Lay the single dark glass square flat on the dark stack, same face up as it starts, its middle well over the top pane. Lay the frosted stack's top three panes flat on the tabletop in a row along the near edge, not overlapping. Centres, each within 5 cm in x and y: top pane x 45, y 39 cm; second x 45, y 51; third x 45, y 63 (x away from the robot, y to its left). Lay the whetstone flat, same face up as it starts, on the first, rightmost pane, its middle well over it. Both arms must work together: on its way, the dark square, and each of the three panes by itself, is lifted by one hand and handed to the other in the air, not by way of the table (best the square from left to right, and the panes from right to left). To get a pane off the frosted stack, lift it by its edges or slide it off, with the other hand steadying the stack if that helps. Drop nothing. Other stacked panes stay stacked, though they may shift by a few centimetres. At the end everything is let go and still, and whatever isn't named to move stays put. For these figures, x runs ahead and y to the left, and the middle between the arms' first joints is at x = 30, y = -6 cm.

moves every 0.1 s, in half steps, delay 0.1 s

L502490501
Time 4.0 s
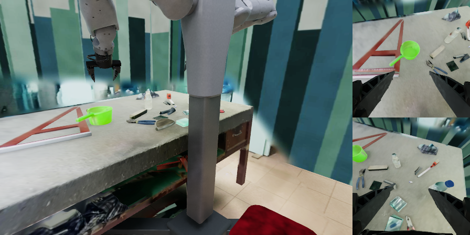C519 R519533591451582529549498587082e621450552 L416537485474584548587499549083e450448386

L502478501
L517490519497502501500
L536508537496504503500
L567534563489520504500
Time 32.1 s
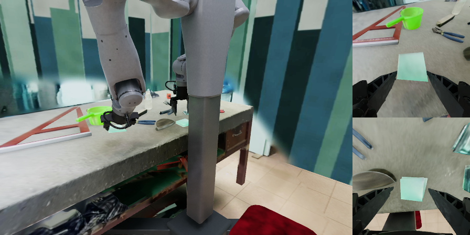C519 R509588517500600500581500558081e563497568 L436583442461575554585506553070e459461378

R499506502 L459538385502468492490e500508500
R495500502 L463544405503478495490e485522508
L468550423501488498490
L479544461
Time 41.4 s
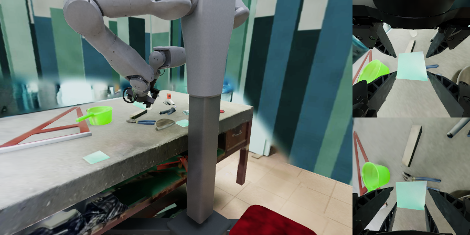C519 R452571519463592511592538495081e540505557 L451572508478565572593537494070e429474419

R558498523503490493500 L487504447501496498490
R590508512504480486500 L477504423499494497490
R614522503507466477500 L463508396497486492490
R623528498507454470500 L455506385497478488490
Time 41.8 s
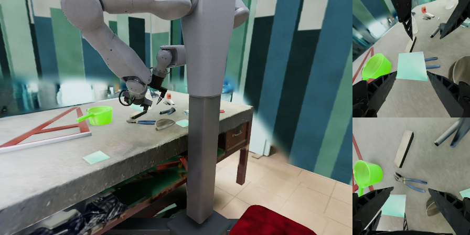C519 R463570522467594509594533502081e547502562 L449573499478565572593536495070e431472411

R622532494505448467500 L447508378495474487490
R621532491502446468500 L447506379497472488490
R620536490499450471500 L445506379497468488490
R619542488498454472500 L447508379497466488490
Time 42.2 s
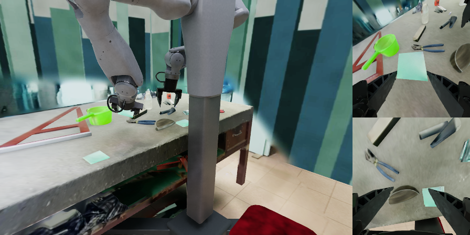C519 R488577519486599503591511539081e555497567 L440574477474569568596526510070e443464392

R593546491498472481500 L446508381497466488490
R570548493497488492500e519494507 L448508380498466486490
R540544495e505498503 L447510379500464487490e536472475
R515536505 L449512378501464489490e524476487
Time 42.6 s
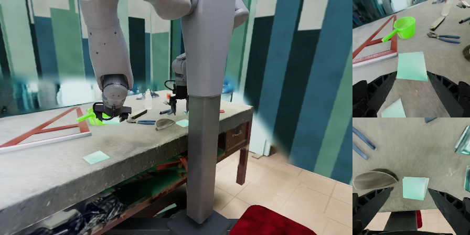C519 R508587516500600499581501559081e561495569 L428576450465573559592514536070e456458380

R498518504 L454516378501466489490
R499506497 L454518378501466489490
R500500496 L453522380500468491490
L452522382501470494490
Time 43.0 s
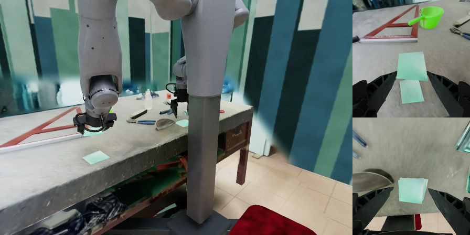C519 R509590518500600500581500558081e561496569 L419580426458575551581506559070e459455378

L453530385503474495490
L456540388503476495490
L463556409500482496490
L471568431499490497490
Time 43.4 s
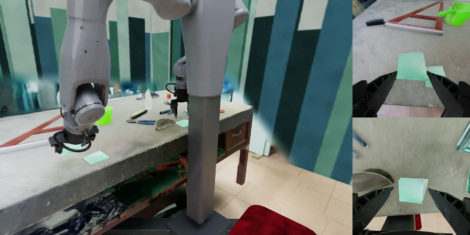C519 R509590517500600500581500558081e561496569 L409586403451576543566500575070e454460382

L480562462e402590617
Re490494502 L502572477495506497490e450594582
Re489494504 L526560492496506494490e486566538
R496498503 L524532496496504494490
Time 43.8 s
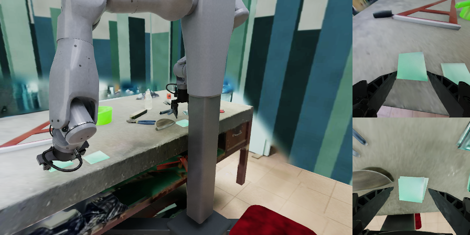C519 R510591517500600499581501559081e560495569 L403595397448575542563501577070e439473398

L504508495
hold
hold
hold
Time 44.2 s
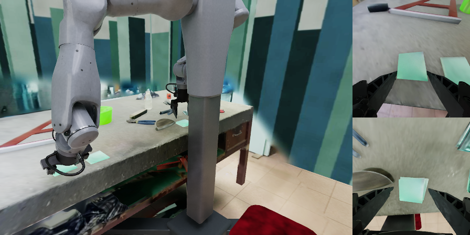C519 R509591517500600499581501559081e560495569 L406598396451577542565500576070e439476400

hold
hold
R500510500 L501500498500500500514
R499520502 L501500498500500500513
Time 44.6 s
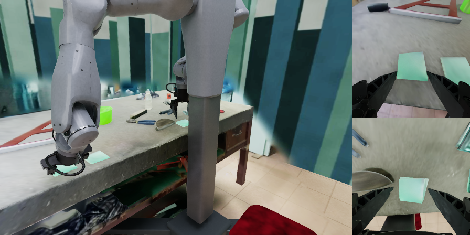C519 R509591517500600499581501559081e559495569 L406599396451577541565500576071e439476400

R499528502 L502500501500500500510
R501530498 L502498501
R504524497 L502492501
R504518497 L502484496
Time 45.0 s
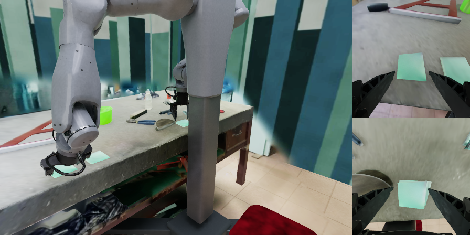C519 R508595517499600499581501558081e559496568 L406599396451577541565500576081e439476400

R503510499 L499488497e509484482
R503504499 L499496497e509492486
hold
L502500496
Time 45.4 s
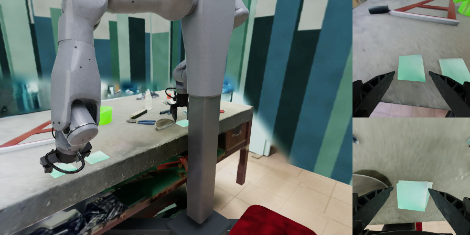C519 R508597517500600499581501558081e558497568 L406597396451577542565500576081e440474397

hold
hold
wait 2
R500500500501500498476
R500500500500500500476
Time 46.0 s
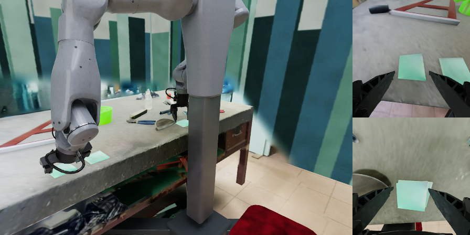C519 R509597517500600500581500559076e558497568 L406597396451577541565500576081e440473397

R500500500500500500486
R500500500500500500488
R500500500500500500488
R500500500500500500488
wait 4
R500486500 L504488506
R500472500 L509476513
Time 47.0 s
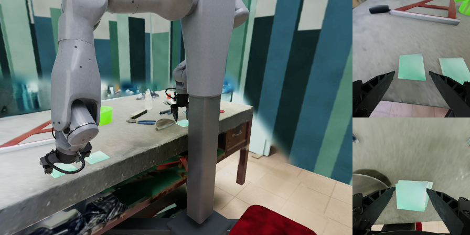C519 R509597517500600499581500559070e558497568 L407596396451577541565500576081e441472396

R478440505502508505490 L518454542501506503500
R455418510504518511490 L527438568500512504500
R417420511504532520490 L529428593502516510500
R392432513503542526490 L528422609503520512500
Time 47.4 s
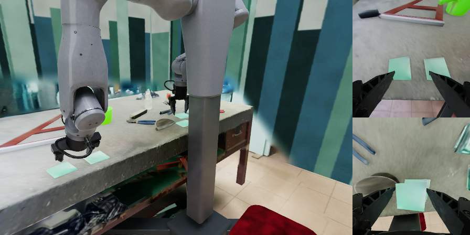C519 R503585518496600501586503550070e558495569 L414589405456579543572502569081e449460385

R378448510501548531490 L535430612501526512500
R374460509500552533490 L544440607499530511500
R373472506496548531490 L549450612499532511500
R371476501494544531490 L551454613499534511500
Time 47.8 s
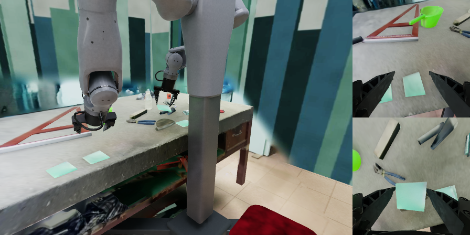C519 R479575521476597508596523517070e552497567 L422576428459575552584510553081e461452377

R382482497493534523490 L553460616500536513500
R392484489494522517490 L551464617500536513500
R425488486497510507490 L556472620501536512500
R451490481 L554474623502536514500
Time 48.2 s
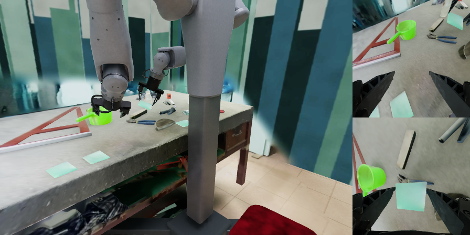C519 R458572522464593511593537496070e544502561 L431569448466573559593518532081e461450377

R477494489e486514482 L557482622504534515500
R488494497e502514487 L557484627505532513500
R500500496 L559492628505530513500
L558494629505528513500
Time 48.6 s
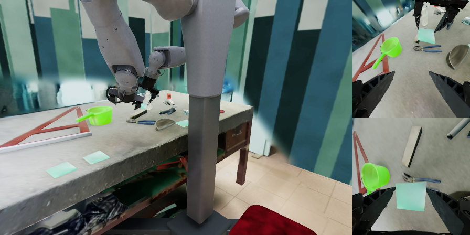C519 R452571520463592511593537495070e540504557 L442565475473569567595531507081e450458385

L555504617505522509500
L550506610504518506500
L532510577501510503500
Re505510494 L519506553
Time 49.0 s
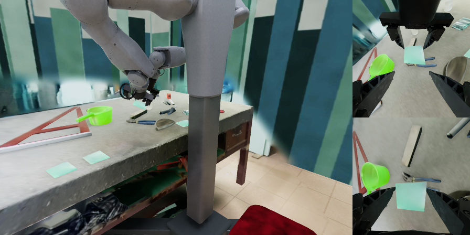C519 R452571519463592511593537495070e540504557 L451566495477566571593537496081e438469399

Re507510494 L507506523e496518514
R502502496 L505502509e503510499
L502504496
L501504498
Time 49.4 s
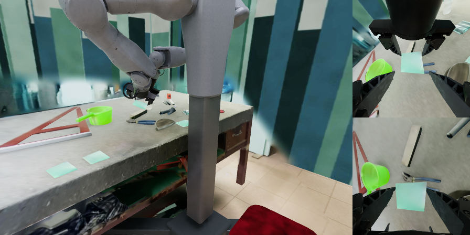C519 R452571519464592511593537495070e540505556 L453566502478565573592538495081e435473404

hold
hold
hold
hold
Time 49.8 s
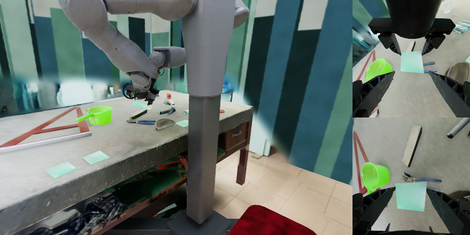C519 R452571519463592511593537495070e540505556 L453566502478565573592538495081e435473404

L498508508
L494516517
L492522527
L491524533
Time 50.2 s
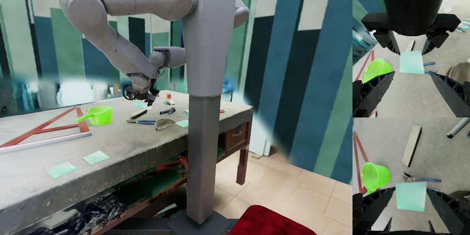C519 R452571519463592511593537495070e540505556 L452568503478566572593537494081e435475406

L493518528
L496512518
L498506508
hold
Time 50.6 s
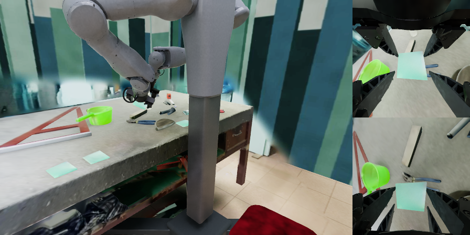C519 R452571519463592511593537495070e540505556 L451572508478566572593538494081e433478411

L499498502503500499475
L499498502502500501475
L498500499500500500486
L498500499500500500488
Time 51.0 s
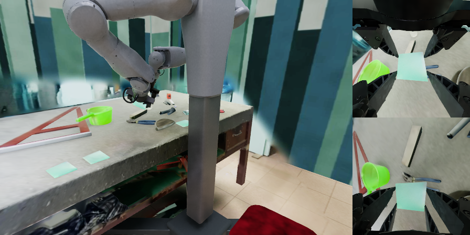C519 R452571519463592511593537495070e540505556 L451572509478565573593537495070e433478411

L500500500500500500488
L500500500500500500488
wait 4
R500500500500500500514
R500500500500500500513
R500500500500500500509
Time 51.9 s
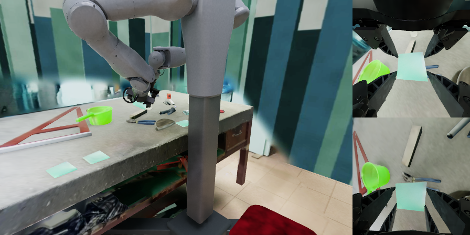C519 R452571519463592511593537495072e540505556 L451572509478565573593537495070e433478411

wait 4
R502500501
R501500503
R512490521 L498502486
R523480540 L495502469
R553474565509488495500 L478504434497494496490
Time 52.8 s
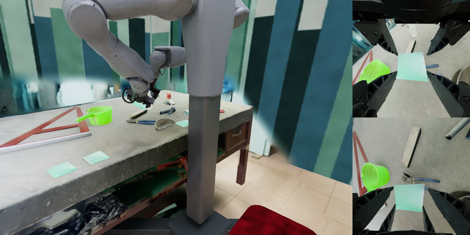C519 R453570520463592510593537495081e541505557 L450572508478565573592538494070e433478411

R580474578516474490500 L465504410496490494490
R598476587520462485500 L449506389495480491490
R604476589522456482500 L442508379495474487490
R606478590523452480500 L439508376496470485490
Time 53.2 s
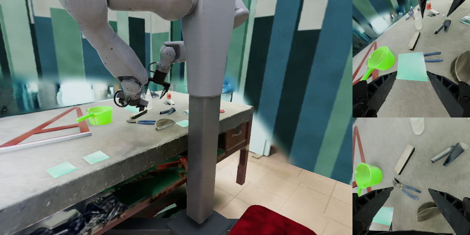C519 R467565532467594511594531516081e554497567 L444573492476567570594534500070e438470399

R606478588524450478500 L436508374495466487490
R607478586522452477500 L438508375495464487490
R605478587520454481500 L439506378495464487490
R596482581516466485500 L437506377495462487490
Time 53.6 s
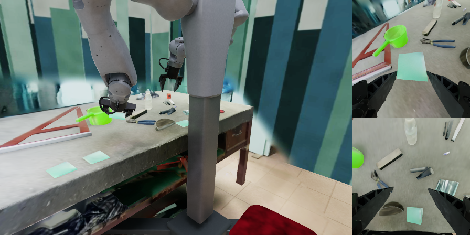C519 R488561548477596515583511554081e571483575 L432575467469572562595522522070e447460387

R591484574510476487500 L437506377497460488490
R565490555505490494500 L437508377500458491490
R541494539 L438510380500458491490
R518498518 L440512379500458491490
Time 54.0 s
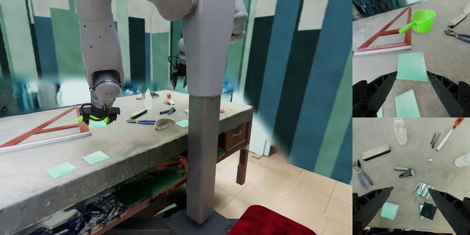C519 R506559562482597518571500570081e589473574 L418576440459576550585512552070e454453381

R507498508 L438510380503458495490e500490500
L438512380503460495490e493498506
L441518381503464495490
L440520385504464497490
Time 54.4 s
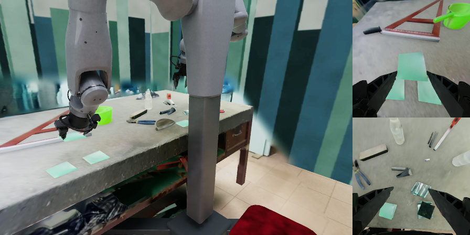C519 R508558563482597518572500570081e591472573 L406579415450578537565506575070e455453381

L440522383503466499490
L441528388504470500490
L441534388504472500490
L449550403502480501490
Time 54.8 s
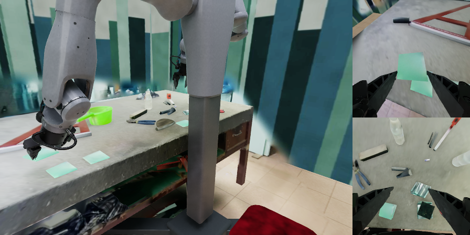C519 R508558564482597518572500570081e591472573 L393584390442577527543501590070e449459385

L458560420500488500490
L483548457
L499544484
L502548492
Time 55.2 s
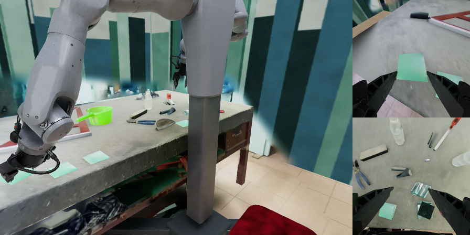C519 R508558564482597518572500570081e591472573 L385592377440576523535500594070e441474396

L504540500
L509524500
L503508499
hold
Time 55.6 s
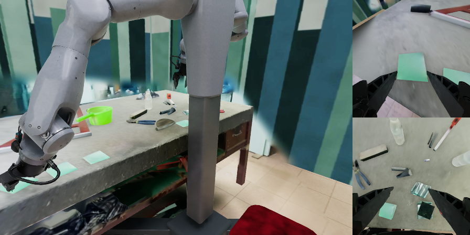C519 R508558564482597518572500570081e591472573 L386598376440577523536500593070e441482399

hold
hold
L502502501500498500514
L500500500500498500513
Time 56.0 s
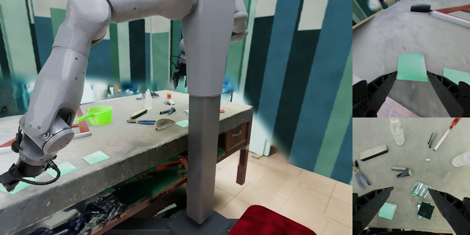C519 R508558564482597518572500570081e591472573 L386598377440577523536500593070e441482399

L500500500502500501510
hold
hold
hold
